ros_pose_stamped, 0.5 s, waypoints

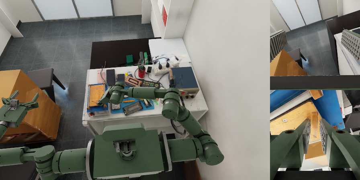R 408 201 137, 17 53 -83, -90 43 9, 16. L 340 511 444, 94 1 -35, -10 -95 -29, 85. Camera -123 -32 1125, 53 -4 -85, -9 -100 -1
right_pose: {position: {x: 0.4075, y: 0.2011, z: 0.1369}, orientation: {x: -0.500, y: 0.815, z: 0.190, w: 0.221}}
right_gripper: {position: 0.0158}
left_pose: {position: {x: 0.3395, y: 0.5112, z: 0.4439}, orientation: {x: -0.813, y: 0.124, z: -0.561, w: 0.091}}
left_gripper: {position: 0.0852}

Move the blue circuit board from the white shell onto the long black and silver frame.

right_pose: {position: {x: 0.4107, y: 0.1961, z: 0.1575}, orientation: {x: -0.483, y: 0.829, z: 0.177, w: 0.219}}
right_gripper: {position: 0.0558}
